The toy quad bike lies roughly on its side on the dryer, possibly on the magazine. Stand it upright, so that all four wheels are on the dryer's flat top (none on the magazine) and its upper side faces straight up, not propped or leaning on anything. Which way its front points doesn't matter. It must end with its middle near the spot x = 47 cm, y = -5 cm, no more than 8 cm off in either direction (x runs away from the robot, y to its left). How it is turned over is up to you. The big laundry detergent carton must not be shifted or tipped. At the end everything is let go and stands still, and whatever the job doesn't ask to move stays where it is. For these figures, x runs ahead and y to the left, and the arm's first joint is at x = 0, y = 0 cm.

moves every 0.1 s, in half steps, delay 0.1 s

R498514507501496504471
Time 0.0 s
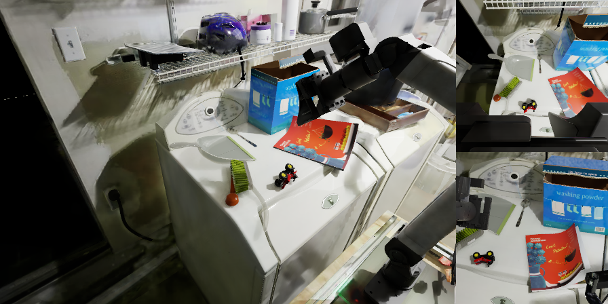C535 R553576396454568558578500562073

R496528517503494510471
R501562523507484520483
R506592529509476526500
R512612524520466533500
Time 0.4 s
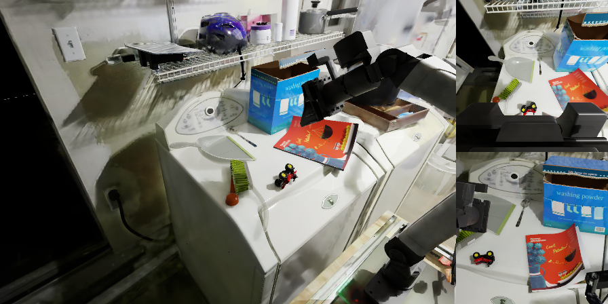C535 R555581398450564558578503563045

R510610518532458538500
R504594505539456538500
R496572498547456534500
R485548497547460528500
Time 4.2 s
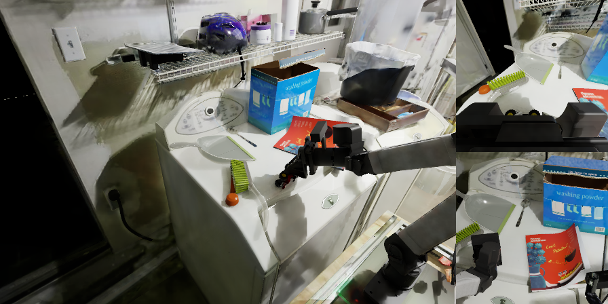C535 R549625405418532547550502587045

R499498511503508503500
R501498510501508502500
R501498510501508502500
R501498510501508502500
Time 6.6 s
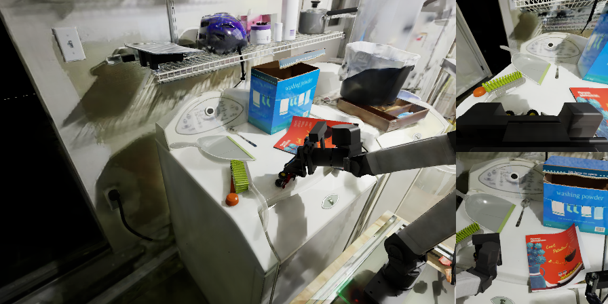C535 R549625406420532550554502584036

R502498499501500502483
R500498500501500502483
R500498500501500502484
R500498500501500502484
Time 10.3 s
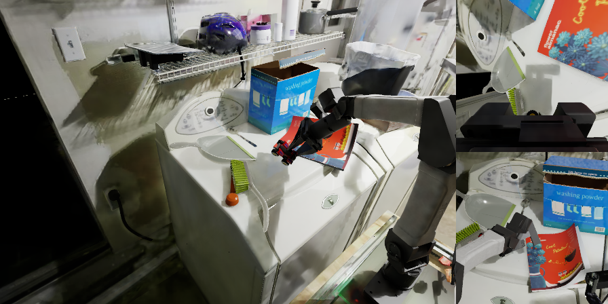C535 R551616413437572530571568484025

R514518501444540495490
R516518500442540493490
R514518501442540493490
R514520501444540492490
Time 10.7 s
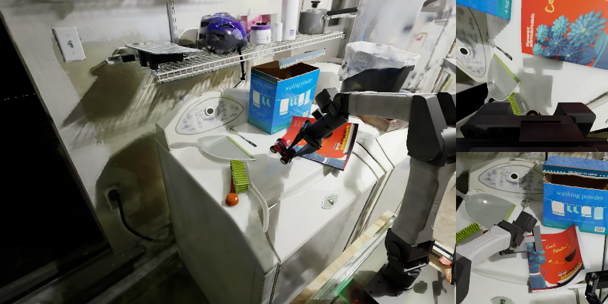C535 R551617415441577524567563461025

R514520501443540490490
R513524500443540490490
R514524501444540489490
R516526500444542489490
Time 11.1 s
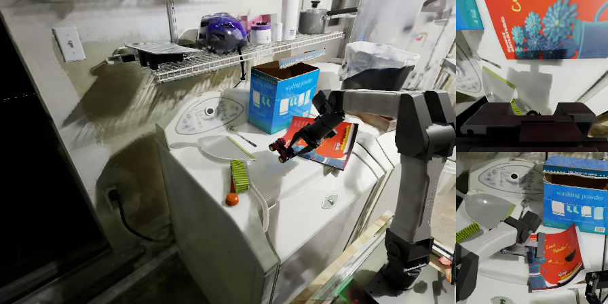C535 R551619417446582515559551437025

R516526500446542488490
R514528501446542488490
R513530503446542485490
R514536504446542485490
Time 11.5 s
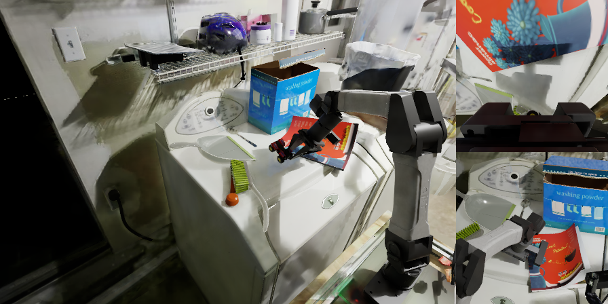C535 R552623419450587505545531416025

R514540501449540485490
R516532497460530486490
R515530496467524488490
R513524497475518489490
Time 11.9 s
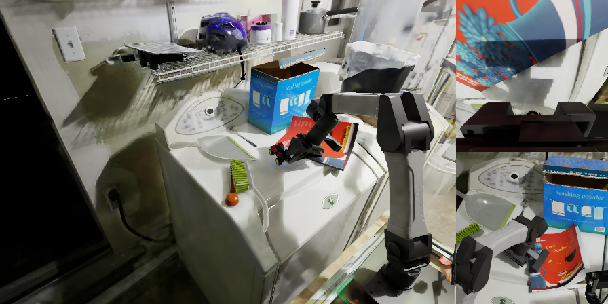C535 R552628420454589496531512406025

R512522498480514491490
R512524498480512491490
R512526498482510491490
R512526498485508492490
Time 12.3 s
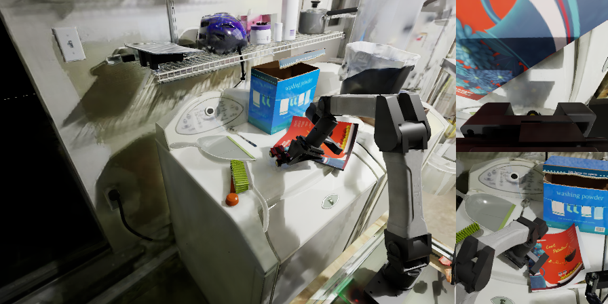C535 R552630421455589493526506404025

R512524498486506493490
R512520498489504493490
R510518497489504493490
R510516497491504495490
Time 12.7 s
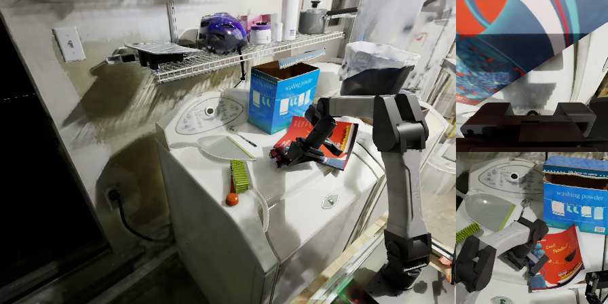C535 R552632421456589492524503403025

R510514497491504495490
R512514495491502495490
R512514495492502494490
R510512497492502494490
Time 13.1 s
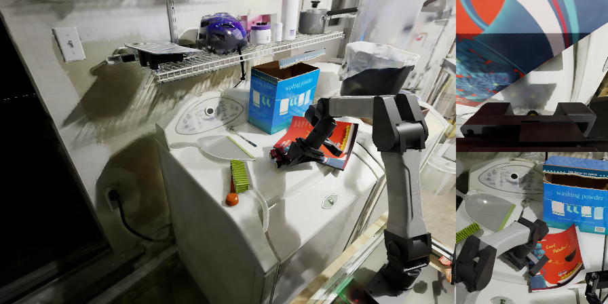C535 R552632421456589492523502403025

R507508496493502495490
R505502496
R503502497
hold
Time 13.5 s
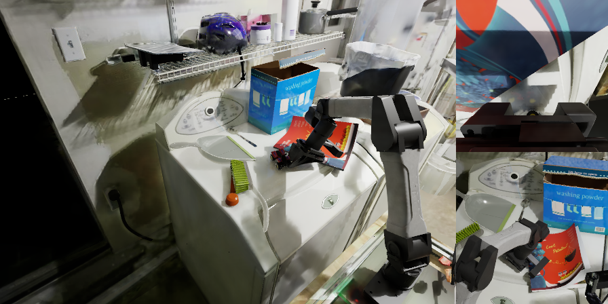C535 R553633420457590489522499403025

hold
hold
hold
R501502502500500500515
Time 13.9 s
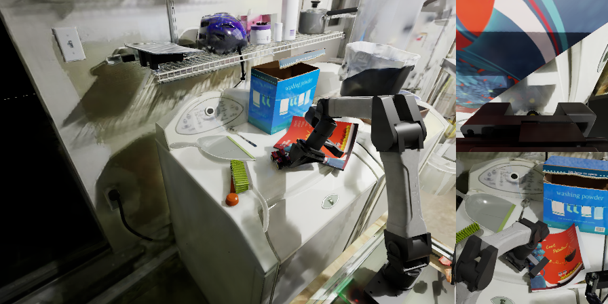C535 R553633420458590489522498403025

R501500502500500500515
R500500503501500502512
R498496501
R497494500
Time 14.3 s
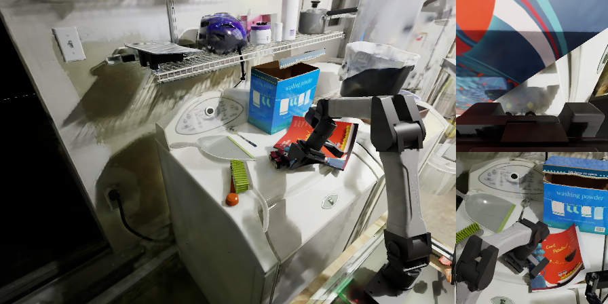C535 R554634420459590488522498403040

R497494500
R496494501
R496494501
R501492502
R507488502
R515482506
R519476505504498502500
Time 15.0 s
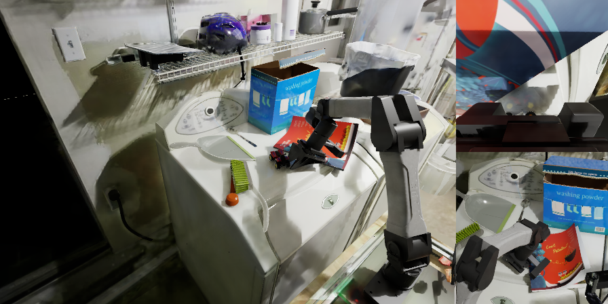C535 R554634421459590489522498402039

R525466505505496503500
R527462501505494503500
R531450500508494504500
R533444499508494504500
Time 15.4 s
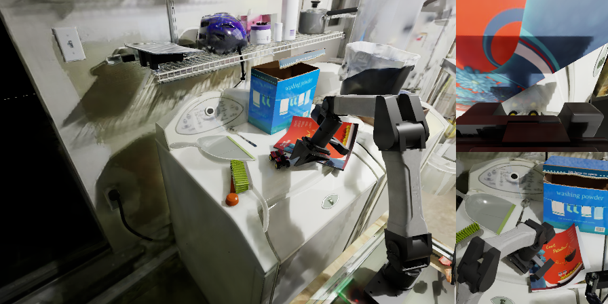C535 R559632423458590491520500402039

R532430497511492504500
R529418497514492504500
R519418492514492504500
R513422487512492505500
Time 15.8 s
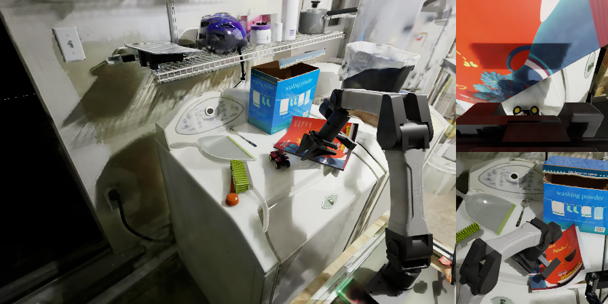C535 R565626426458590494519502402039

R504436483509492505500
R499450483507492505500
R497460484505494503500
R496464485507494505500
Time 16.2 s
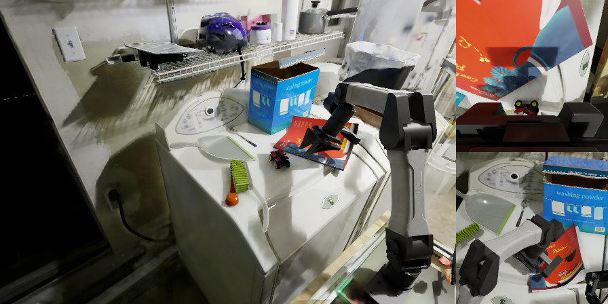C535 R566622425457590495520504402039

R495464488508494504500
R497464490508494504500
R495468491507496505500
R495476494505498503500
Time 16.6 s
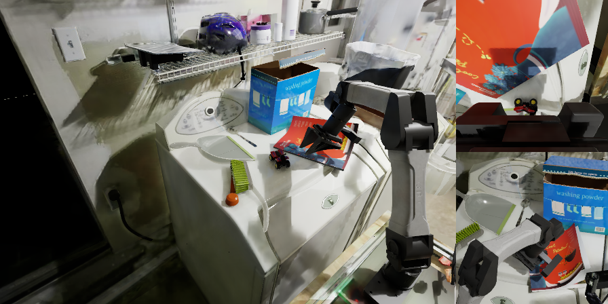C535 R566620424457590496522506403039

R496488495
hold
R499506498
R500506500
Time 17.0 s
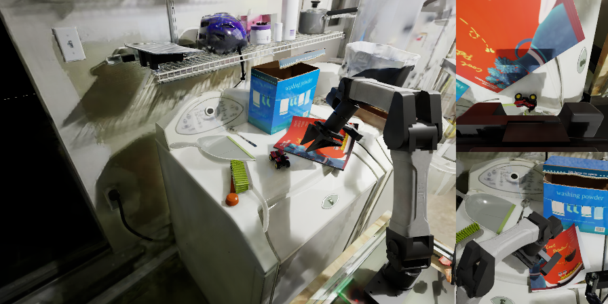C535 R566617424456590497522508403039

R500506500
R500506500
R500506500
R500506500
R500506500
R500506500
R500506500
R500506500
R500506500
R500506500
R500506500
R500506500
R500506500
R501504502
R501504502
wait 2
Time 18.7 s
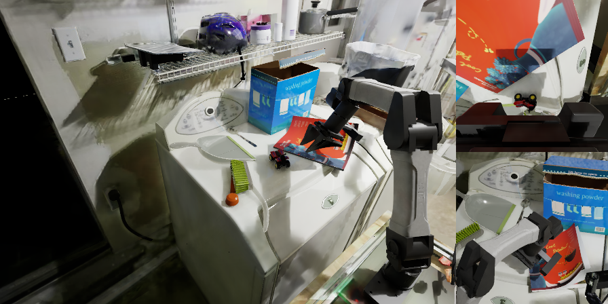C535 R566617424456590497522508403039

done
